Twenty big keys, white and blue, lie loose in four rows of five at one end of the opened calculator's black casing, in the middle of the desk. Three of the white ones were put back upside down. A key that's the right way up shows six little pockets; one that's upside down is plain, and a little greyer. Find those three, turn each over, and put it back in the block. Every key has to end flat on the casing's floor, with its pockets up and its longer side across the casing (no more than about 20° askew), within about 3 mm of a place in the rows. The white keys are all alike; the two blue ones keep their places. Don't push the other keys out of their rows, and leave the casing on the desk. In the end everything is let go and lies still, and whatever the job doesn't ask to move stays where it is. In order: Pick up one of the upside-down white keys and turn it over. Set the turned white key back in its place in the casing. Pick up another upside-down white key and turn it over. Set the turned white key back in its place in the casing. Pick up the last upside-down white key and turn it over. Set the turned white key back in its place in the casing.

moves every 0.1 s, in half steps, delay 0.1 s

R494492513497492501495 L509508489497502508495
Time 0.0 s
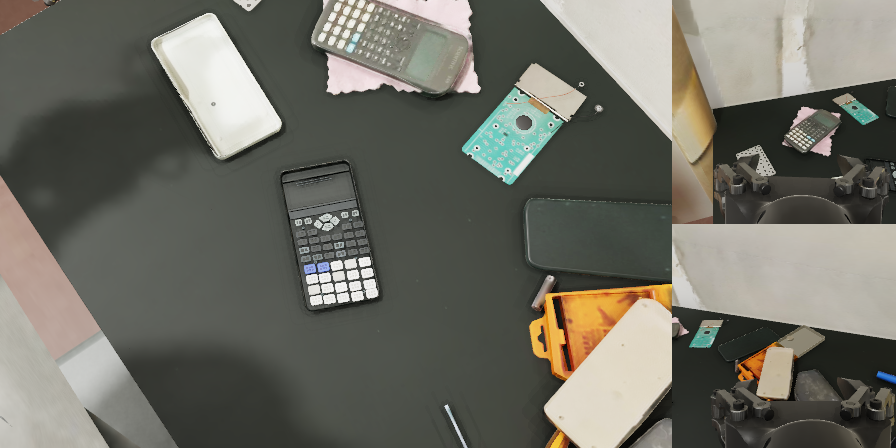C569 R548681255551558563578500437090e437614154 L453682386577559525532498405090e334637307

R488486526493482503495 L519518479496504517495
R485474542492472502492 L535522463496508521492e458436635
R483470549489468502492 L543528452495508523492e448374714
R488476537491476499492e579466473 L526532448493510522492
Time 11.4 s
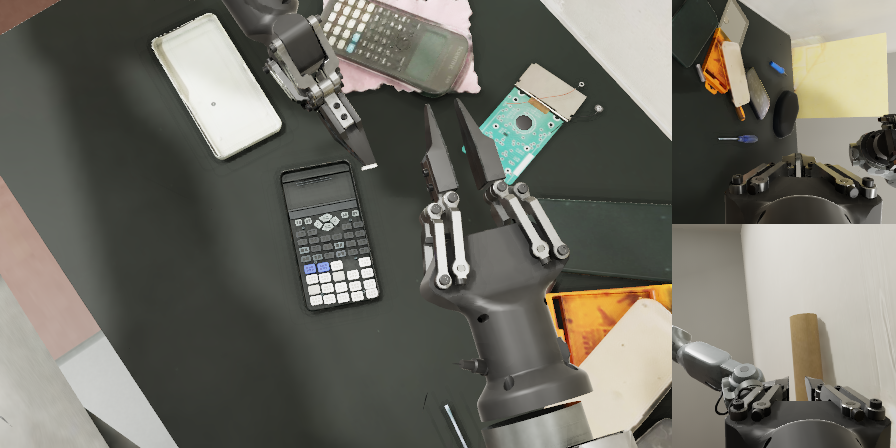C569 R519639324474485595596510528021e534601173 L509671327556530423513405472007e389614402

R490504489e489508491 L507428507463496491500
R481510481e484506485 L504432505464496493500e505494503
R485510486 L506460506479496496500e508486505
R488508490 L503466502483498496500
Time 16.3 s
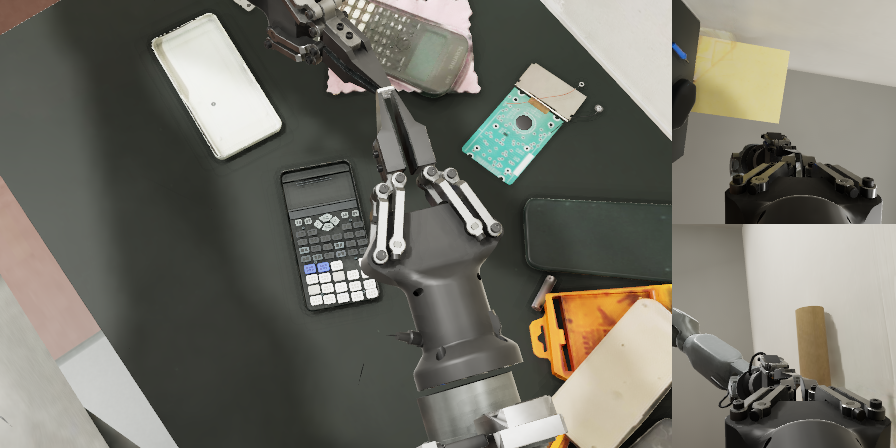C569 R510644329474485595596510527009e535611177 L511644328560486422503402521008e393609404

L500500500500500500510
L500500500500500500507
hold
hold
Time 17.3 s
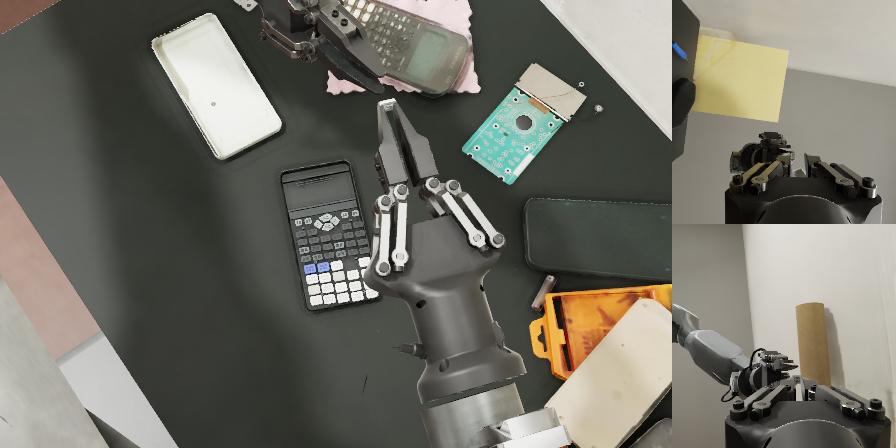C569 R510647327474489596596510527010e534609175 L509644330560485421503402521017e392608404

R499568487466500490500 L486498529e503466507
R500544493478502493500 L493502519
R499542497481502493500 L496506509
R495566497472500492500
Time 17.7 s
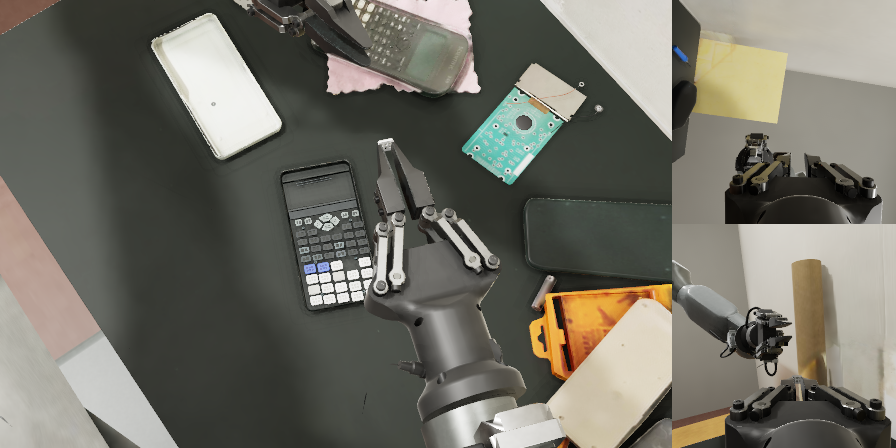C569 R510658325474509596596509525010e532606172 L507644334560485422503402521017e392604405

R495554497475500494500 Le512484503
R494552501478500493500 Le516480505
R493566503472500492500
R491554503477498492500
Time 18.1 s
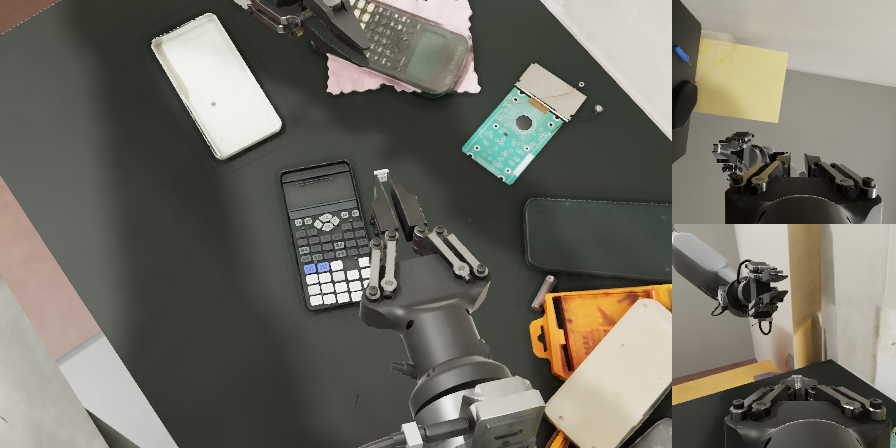C569 R510672325476529593597508522010e533606173 L507644334560486422503402521017e393602405

R490550505478498493500
R492564505472500492500 Le520478506
R490552505478498493500 Le523474505
R486550507478498493500
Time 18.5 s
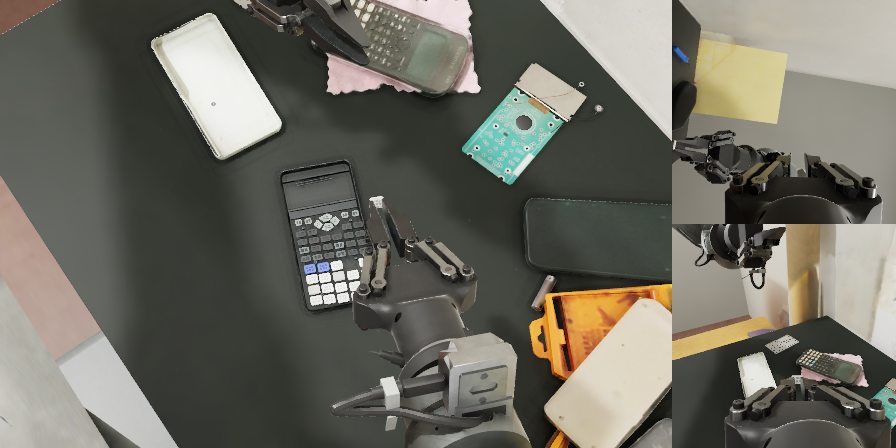C569 R509684325478547586598507521010e536609177 L507644335560485422503402521017e395601405

R491566506472500492500
R486550510477498495500
R486552510477498495500 Le523476505
R490566508474500493500 Le526474505
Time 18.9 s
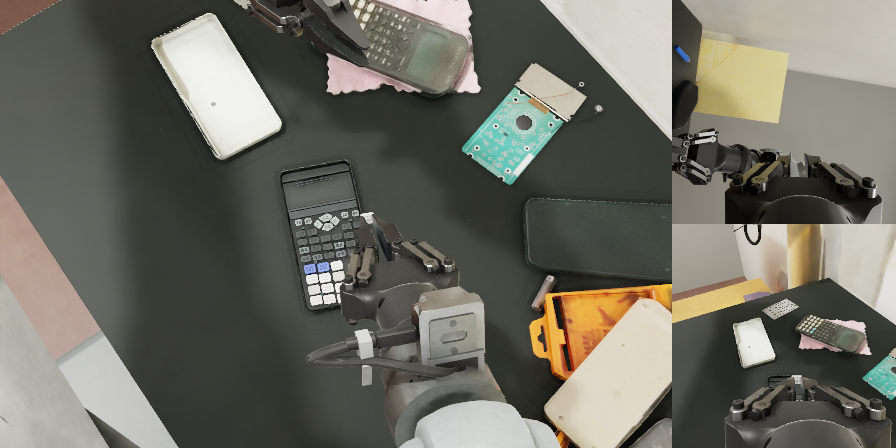C569 R508696326481563576598505520010e540614184 L507644335561485422503402521017e396599406

R487554509478498493500
R486554510478498493500
R490566508472498492500
R486556510477498495500e532512580 Le527476503
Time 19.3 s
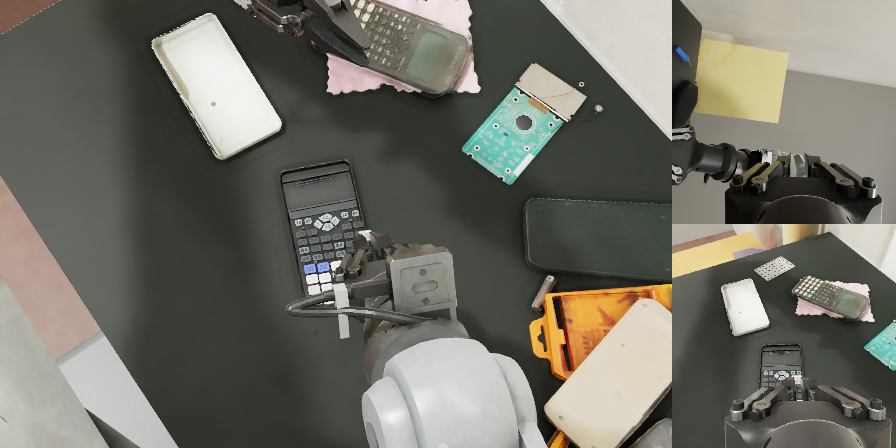C569 R508709326486577562598503518010e544619196 L507644335560486422503402521017e398596406

R487554513475498494500e533506593 Le531472503
R493560507470498490500
R490544512478496493500
R488538511482498495500e521492582
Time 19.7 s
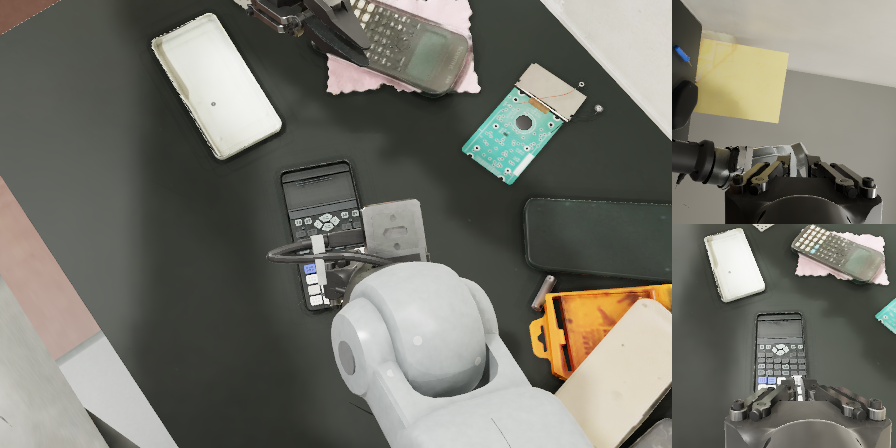C569 R507721326490588547598501518010e550622212 L507644335560486422503402521017e401593407

R495538504483500494500e524472592 Le528474501
R498528506485496493500 Le532470502
R500522504489496495500
R500522504492498497500
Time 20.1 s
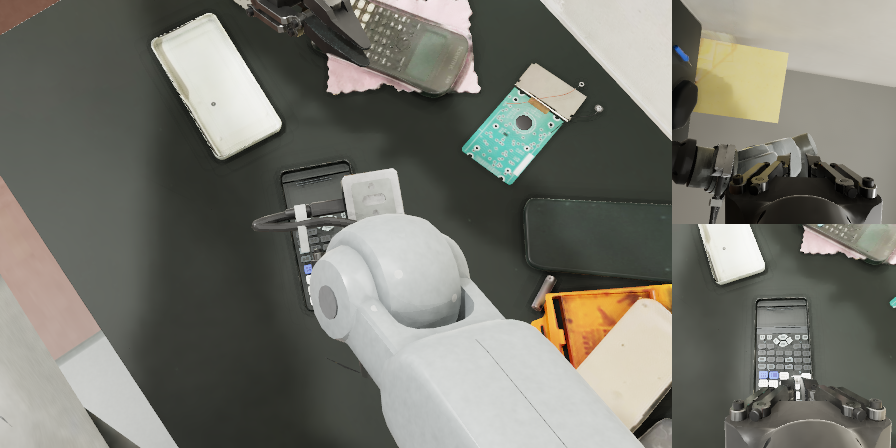C569 R506727327493593536598500518010e553620226 L507644335560486422503402521017e404590407

R498516499e510472544
R498512499e512464541 Le531476501
R504510500 Le536472499
R504514500
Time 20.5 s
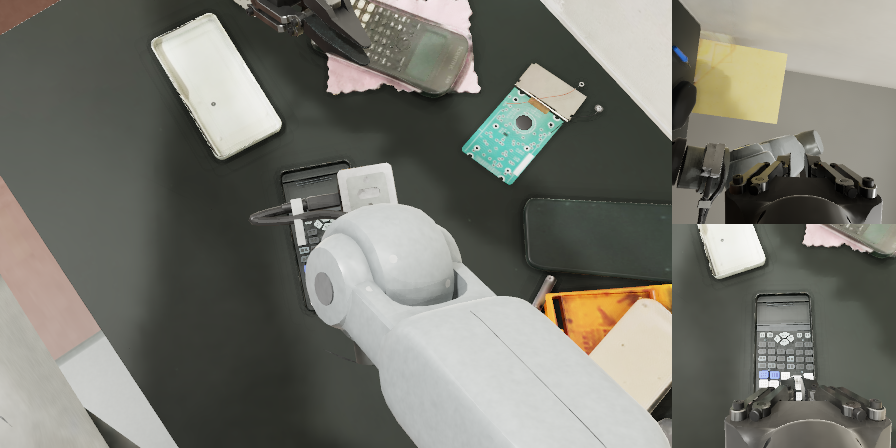C569 R505730327493594534598500519010e554616233 L507644335560485422503402521017e406589407

R501512498e507474530
R499512497e507466538
R504510498 Le530478498
R503508499 Le533476497
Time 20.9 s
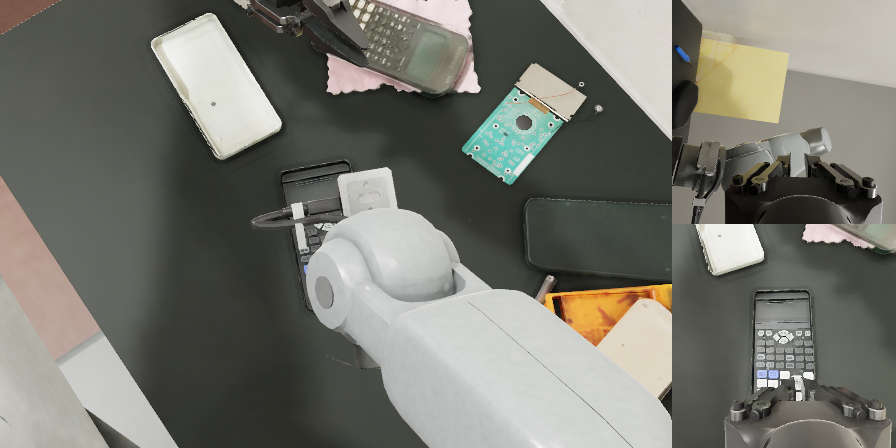C569 R506733327494594534598500519010e555612239 L507644335561485422503402521017e408587407

R500508500e503474533
R500504500e503474533
R504502498
hold
